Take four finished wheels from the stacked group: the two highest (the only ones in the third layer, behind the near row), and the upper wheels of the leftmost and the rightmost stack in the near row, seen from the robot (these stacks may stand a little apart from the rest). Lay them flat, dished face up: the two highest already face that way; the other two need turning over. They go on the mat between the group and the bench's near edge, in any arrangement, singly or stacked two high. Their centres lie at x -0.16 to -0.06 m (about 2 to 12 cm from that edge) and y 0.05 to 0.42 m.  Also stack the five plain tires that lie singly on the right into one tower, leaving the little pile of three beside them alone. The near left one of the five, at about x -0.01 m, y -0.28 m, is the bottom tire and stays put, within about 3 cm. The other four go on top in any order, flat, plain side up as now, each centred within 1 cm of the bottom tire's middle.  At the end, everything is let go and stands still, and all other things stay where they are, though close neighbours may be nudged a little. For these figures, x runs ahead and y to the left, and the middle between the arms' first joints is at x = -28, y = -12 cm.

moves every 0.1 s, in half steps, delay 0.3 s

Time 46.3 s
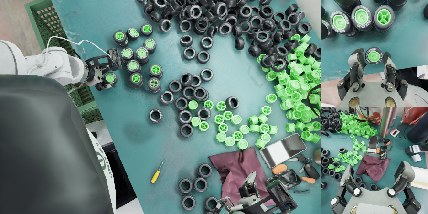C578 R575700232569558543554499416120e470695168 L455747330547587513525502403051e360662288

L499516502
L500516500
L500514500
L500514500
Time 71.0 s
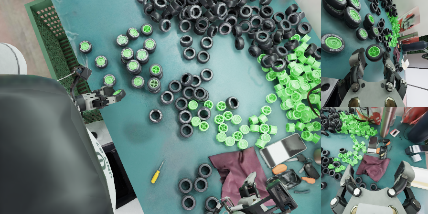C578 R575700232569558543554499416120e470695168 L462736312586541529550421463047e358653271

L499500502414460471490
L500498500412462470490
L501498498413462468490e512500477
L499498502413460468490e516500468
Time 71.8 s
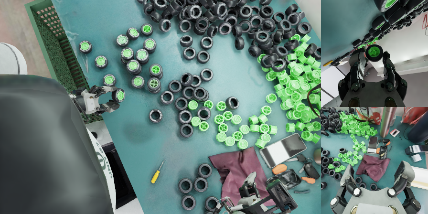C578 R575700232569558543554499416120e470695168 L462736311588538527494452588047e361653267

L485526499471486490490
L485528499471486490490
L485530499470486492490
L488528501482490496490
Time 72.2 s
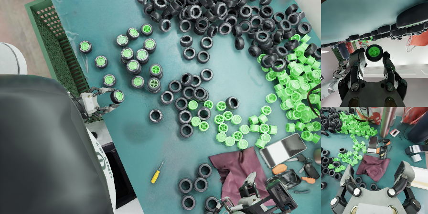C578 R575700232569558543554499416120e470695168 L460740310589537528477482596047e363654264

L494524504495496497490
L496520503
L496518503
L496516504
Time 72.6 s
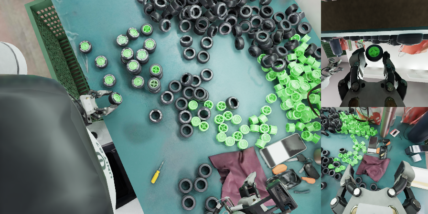C578 R575700232569558543554499416120e470695168 L458746309588537528470499595047e364657264

L496514504e497508514
L496512504e497506514
L500510500498498499490
L500506500498498499521
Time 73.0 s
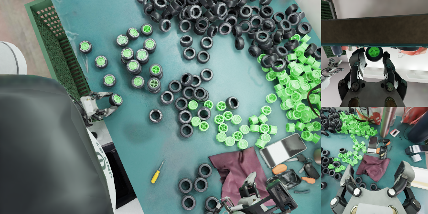C578 R575700232569558543554499416120e470695168 L458749309589537528470500595047e365659265

L500504500500498500521
L499502502500498500518
hold
hold
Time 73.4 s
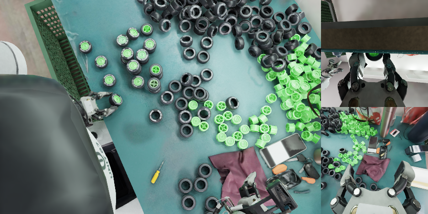C578 R575700232569558543554499416120e470695168 L457751309588537529469500595056e365660267

hold
hold
L497464501
L496426500
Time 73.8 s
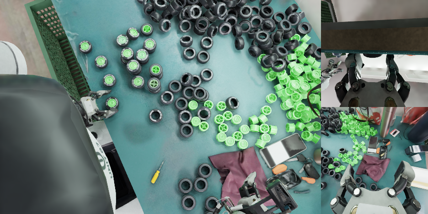C578 R575700232569558543554499416120e470695168 L457751309588537529469500595067e365660267

L474412498
L455414496
L466452496
L485484499
hold
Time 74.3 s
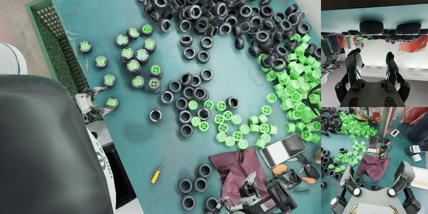C578 R575700232569558543554499416120e470695168 L456739310588536529468500595067e361652264

hold
hold
hold
hold
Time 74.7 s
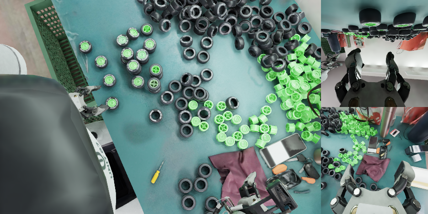C578 R575700232569558543554499416120e470695168 L451734309588537530468500595067e359645263

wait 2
R478520500494500508460
R455542500489500517460
R462532504494498513460
R462532504494498513473
R450542502489500517485
R440550504487498521494
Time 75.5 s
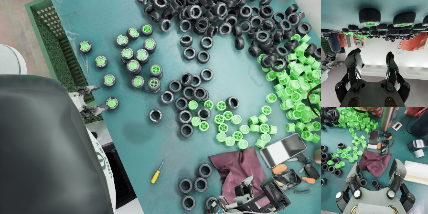C578 R571705232565564541554499416083e469695168 L451733309588537529468500595067e358645263

R462532504493498514500
R465532503491500513500
R453542501489500517500e500496487
R442550505487498521500e499496484
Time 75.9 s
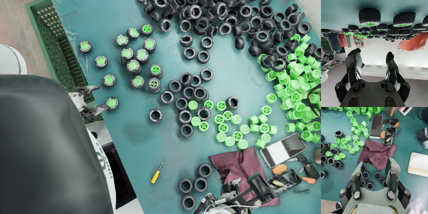C578 R562712232558573537554499416062e466695167 L451733309588537529468500595067e358645263

R462534499491498513500
R463532502492498512500
R452544498489500517500
R441552502487498521500
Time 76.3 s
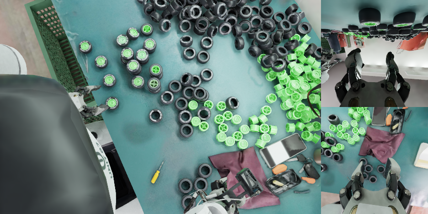C578 R553720233549582531555499416062e466695166 L451733309588537529468500595067e358645263

R462532504493498514500e507498490
R470538503495500511500e508496488
R471546499491500509500
R467550499492498512500
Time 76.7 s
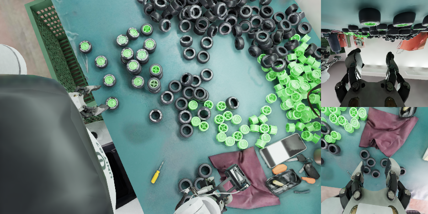C578 R545728232539588525555499417062e465695166 L451733309588537529468500595067e358645263

R471540499495498511500
R482526500496500507500
R488522501
R493524501e511496487
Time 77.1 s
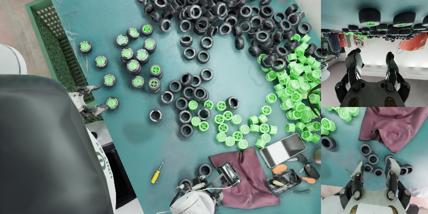C578 R538737233532592521556500417062e465694165 L451733309588537529468500595067e358645263

R493524501498500504500e513496487
R496518498
R500514500
R500514500
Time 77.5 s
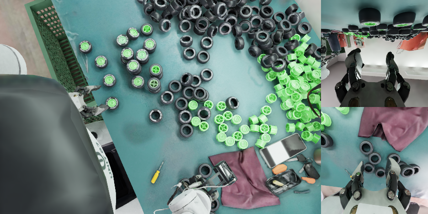C578 R536742233529593520556500417062e465694164 L451733309588537529468500595067e358645263

R496516500
R496516500e510496489
R496510500e513496487
R501504498
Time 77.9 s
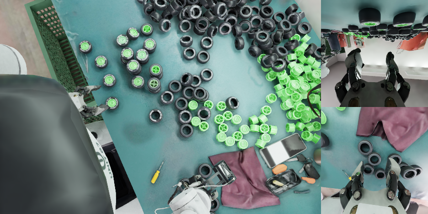C578 R536744233529594519556500417062e466694163 L451733309588537529468500595067e358645263

hold
hold
hold
R500516500
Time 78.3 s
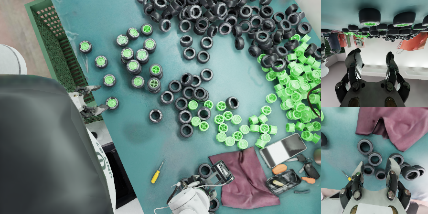C578 R535746233529594519556500417062e467693162 L451733309588537529468500595067e358645263

R498528499
R494532499
R493524501
R495520502
R495516502e510498494
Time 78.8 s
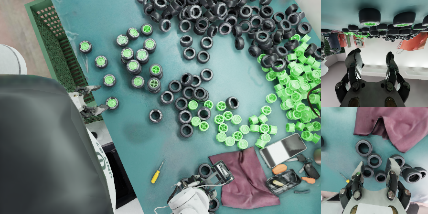C578 R536749233529594519556500417062e467693161 L451733309588537529468500595067e358645263

R495516502e511498492
R501514498
R501514498
R498510499
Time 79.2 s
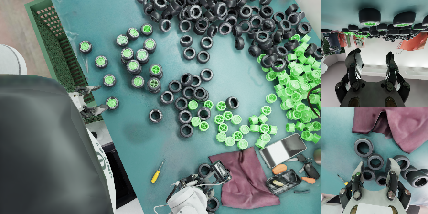C578 R535753233529594520556500417062e466693161 L451733309588537529468500595067e358645263

R497508501499500502460
R497506501499500502460
R499502502500500500460
R499502502500500500460
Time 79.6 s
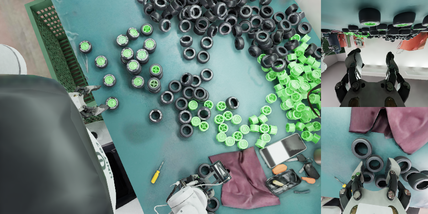C578 R535755233529594519556500417057e467693161 L451733309588537529468500595067e358645263

R499502502500500500460e506498496
hold
hold
hold
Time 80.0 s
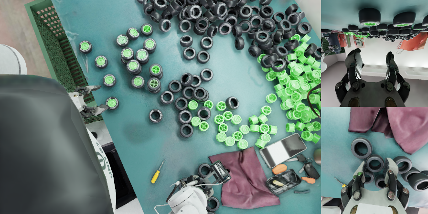C578 R535756233529594519555500417051e467693161 L451733309588537529468500595067e358645263

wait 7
R496476500500498500490
R493450501500496500490
R475434501500484500490
R458432499501476498490
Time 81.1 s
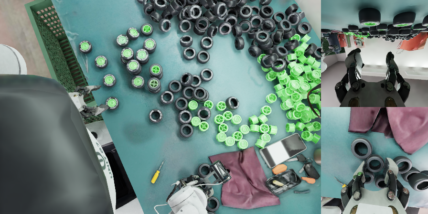C578 R535755233528594519556500417051e468693160 L451733309588537529468500595067e358645263

R447464498500472500490
R450498497500474500490e507478454
R460510496500480500490e512478459
R476506495497488501490
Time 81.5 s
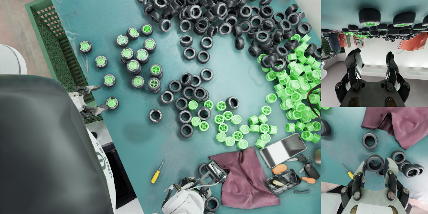C578 R531744233527594522563500423051e469691156 L451733309588537529468500595067e358645263

R487512500499494502490
R493518501
R495520497
R492518498500498500490e510494489
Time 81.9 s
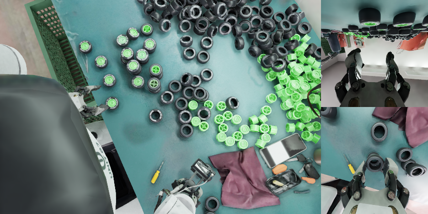C578 R523744233523594525574500432051e470687149 L451733309588537529468500595067e358645263

R492516498e513492488
R496514498498496499490
R498512499
R498508499500498500514
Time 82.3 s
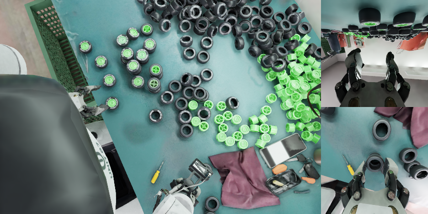C578 R522748233523594526574500433051e470687148 L451733309588537529468500595067e358645263

R498506499500500500511
R498504499500500500509
hold
hold
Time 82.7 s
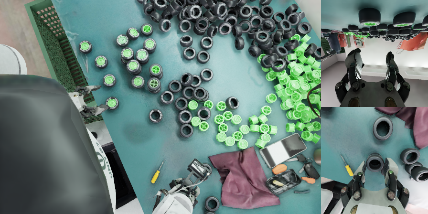C578 R522750233523594526575500434056e471686147 L451733309588537529468500595067e358645263

hold
R499472497
R500442496500496500500
R506428474500484500500
R512430454501474498500
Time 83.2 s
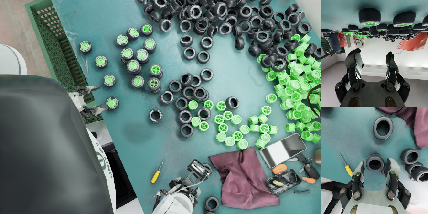C578 R521749232523594526575500434061e471686146 L451733309588537529468500595067e358645263

R515472443499476497500e533438429
R511510452499478497500e527442442
R506524456497482501500
R504520466497488501500
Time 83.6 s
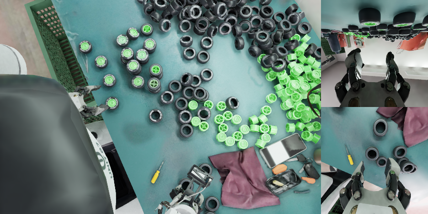C578 R522738228519594528582501443061e474681141 L451733309588537529468500595067e358645263

R504520479498494499500
R500522491
R500520496
R499516497
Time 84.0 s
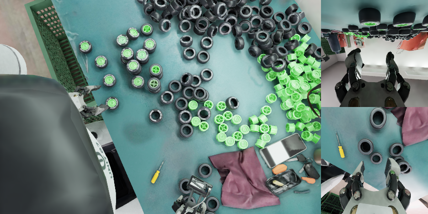C578 R523741220516594531589500454061e478672132 L451733309588537529468500595067e358645263

R498514499500498500500
R498514499
R498516499
R498514499
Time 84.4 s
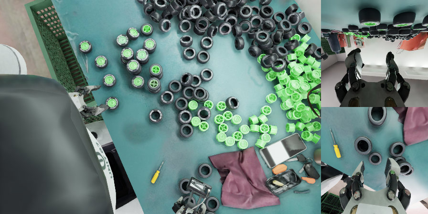C578 R524744219516594530589499455061e478672131 L451733309588537529468500595067e358645263

R498506499
hold
hold
hold
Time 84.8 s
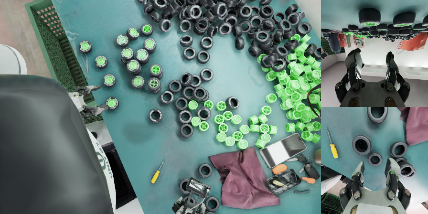C578 R524747218516594530590499455061e477673132 L451733309588537529468500595067e358645263

R500514500
R500526500
R498530499
R500520500
R502516501
R502514501
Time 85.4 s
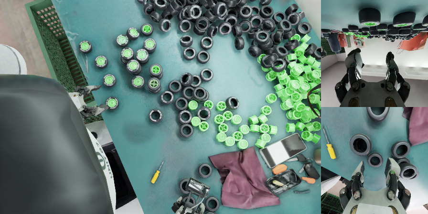C578 R523750218516594530590499456061e477673132 L451733309588537529468500595067e358645263

R501514503
R501514503
R501512503
R502508501500498500460
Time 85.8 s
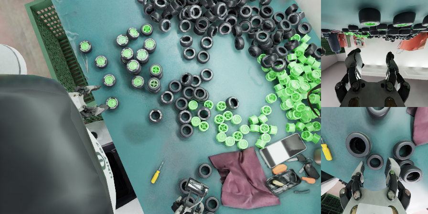C578 R523754218516594530590500456061e476674133 L451733309588537529468500595067e358645263

R502504501500498500460
R502502501500500500460
R502502501500500500460
R502502501500500500460
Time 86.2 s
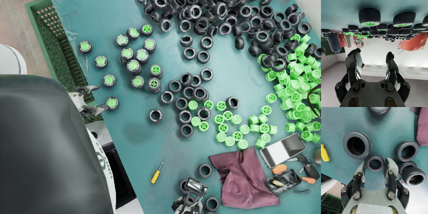C578 R523756218515594530590500456052e476675134 L451733309588537529468500595067e358645263

hold
R502470501
R502440501
R504410506
R500396509
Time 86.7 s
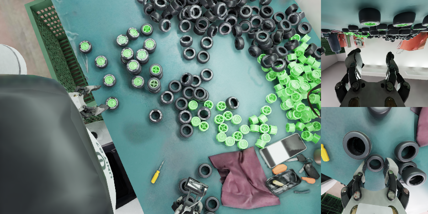C578 R523755218515594530590500456052e477674133 L451733309588537529468500595067e358645263

R499400529
R499410547
R496470556
R496520552e523524530
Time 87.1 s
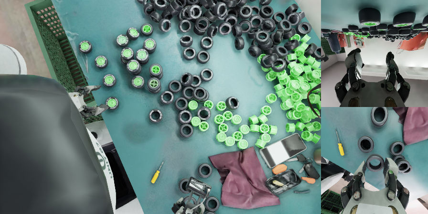C578 R523738220514594530590500456052e479672132 L451733309588537529468500595067e358645263

R491540536e521514521
R498532526
R498520517
R500518509
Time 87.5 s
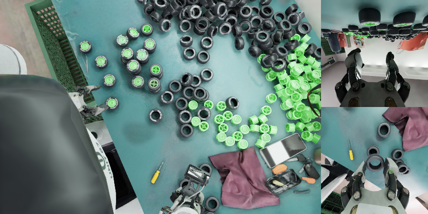C578 R521734229515594530590500456052e483677137 L451733309588537529468500595067e358645263

R502520505
R500520504e513496500
R500516504e516494499
R502514501
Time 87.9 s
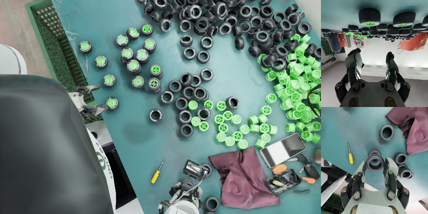C578 R521738231515594530590500456052e484678139 L451733309588537529468500595067e358645263

R502514501
R501514503
R501510503
R501506503500500500514
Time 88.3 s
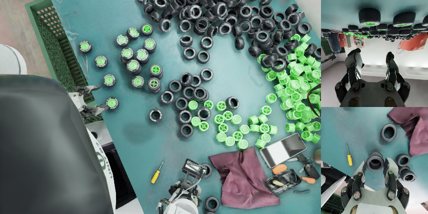C578 R521742232515594531590500456052e485678139 L451733309588537529468500595067e358645263

R502504501500500500511e513494497
R501502503500500500509e513494497
hold
hold
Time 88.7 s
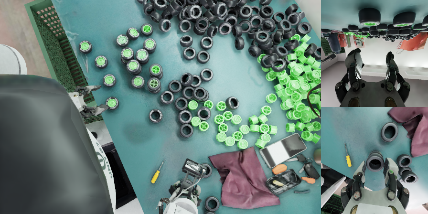C578 R521744233515594530590500456057e485679140 L451733309588537529468500595067e358645263

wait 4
R504474500
R505448503
R530428521
R547426535
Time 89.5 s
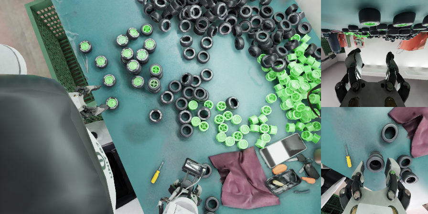C578 R521744232515594530590500456061e487678140 L451733309588537529468500595067e358645263

R561458548e554506540
R563494549e552504544
R555510538
R538524532
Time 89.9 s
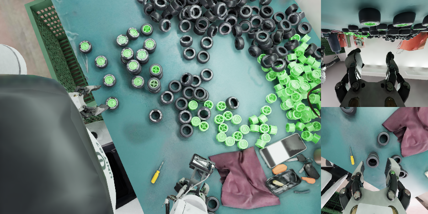C578 R526732236514595529590500456061e492679144 L451733309588537529468500595067e358645263

R524538523
R517540515e516498513
R515532514e519494507
R512520508
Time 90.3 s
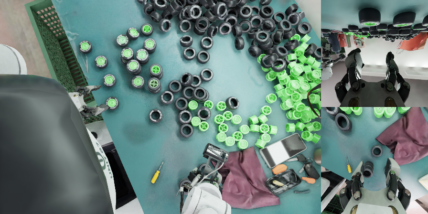C578 R536736243515594530590500456061e499680151 L451733309588537529468500595067e358645263

R506518505
R501516507
R500516504
R498514504e505494498
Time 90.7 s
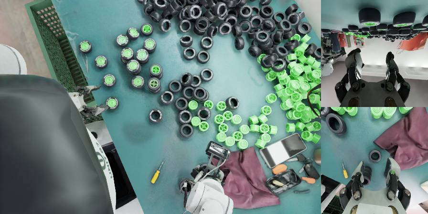C578 R539741245515594530590500456061e501680153 L451733309588537529468500595067e358645263

R498516504e508494497
R502514501
R502514501
R501508503
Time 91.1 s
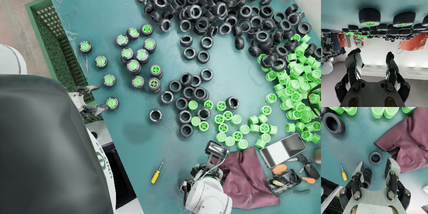C578 R539745246515594530590500456061e502680154 L451733309588537529468500595067e358645263

R498504504
R497500505
R498500504
R498500504
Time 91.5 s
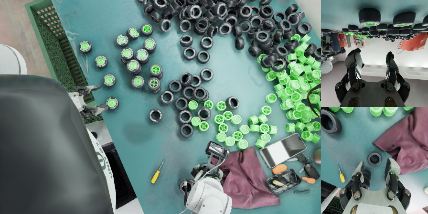C578 R539747245515594530590500456061e502680154 L451733309588537529468500595067e358645263

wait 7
R500514500
R500526500
R496528498
R498520499
R498516499
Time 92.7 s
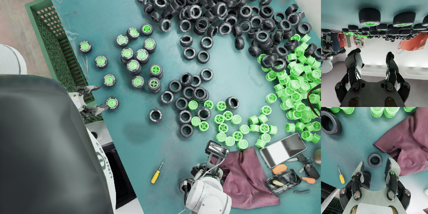C578 R539749246515594531590500456061e502680154 L451733309588537529468500595067e358645263

R500516500
R498516499
R498514499
R498514499
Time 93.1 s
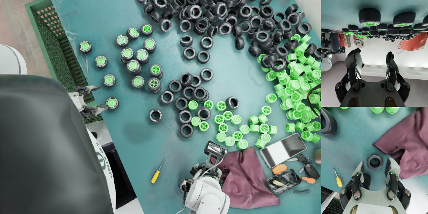C578 R539753246515594530590500456061e501681155 L451733309588537529468500595067e358645263

R500510500500500500460
R500506500500500500460
R498504499500500500460
R498502499500500500460
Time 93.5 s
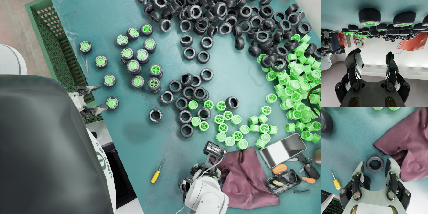C578 R539755246515594530590500456056e501682155 L451733309588537529468500595067e358645263

R498502499500500500460
hold
R496470498
R494436495
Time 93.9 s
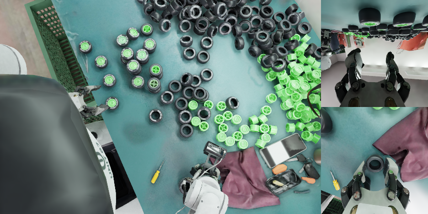C578 R539756246515594530590500456052e501681155 L451733309588537529468500595067e358645263

R481410484501496498490
R469400473501494498490
R453430465500494500490
R453464465500494500490
R455484464499494502490
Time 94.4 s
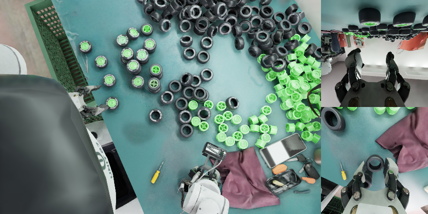C578 R536743244514594530591500458052e501679151 L451733309588537529468500595067e358645263

R465486471500496500490
R476490481e504472473
R482502487500498500490e507478481
R488510487
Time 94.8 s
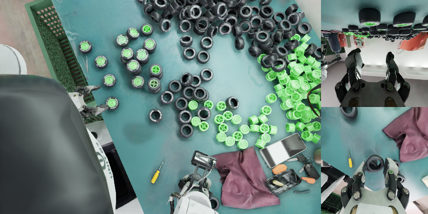C578 R527735237513594531592500462052e500673142 L451733309588537529468500595067e358645263

R488512487
R489512490500498500490
R491510491
R491510491
